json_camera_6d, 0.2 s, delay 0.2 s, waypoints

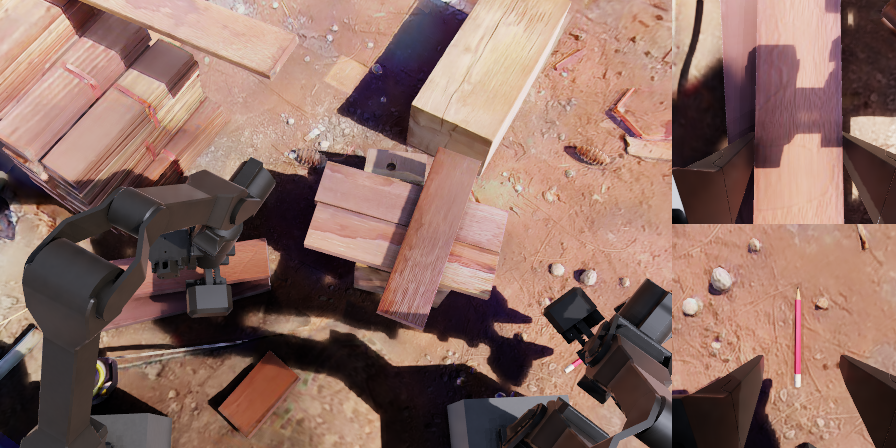R 381 182 892, 32 11 94, 56 77 -29, 56. L -216 69 975, -36 37 86, -15 -93 34, 57. Camera 975, 1 -34 -94
{"right": {"position": [0.381, 0.182, 0.892], "rotation": [0.761, -0.622, -0.186, 0.563, 0.775, -0.288], "gripper": 0.056}, "left": {"position": [-0.216, 0.069, 0.975], "rotation": [-0.923, 0.007, -0.385, -0.148, -0.930, 0.338], "gripper": 0.057}}

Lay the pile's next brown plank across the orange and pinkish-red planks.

{"right": {"position": [0.382, 0.180, 0.892], "rotation": [0.757, -0.627, -0.184, 0.569, 0.771, -0.288], "gripper": 0.058}, "left": {"position": [-0.215, 0.061, 0.952], "rotation": [-0.922, 0.004, -0.387, -0.147, -0.928, 0.341], "gripper": 0.040}}
